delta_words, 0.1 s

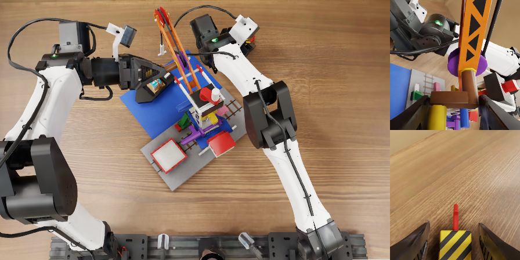R 150 871 566, 66 52 54, 64 -1 -77, 46. L -93 662 359, 94 27 18, 33 -75 -57, 45. Camera 890, -1 95 31, 100 1 0

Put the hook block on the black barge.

R down 2 near 1 tipaway 0 open 1 L tipaway 0 close 45
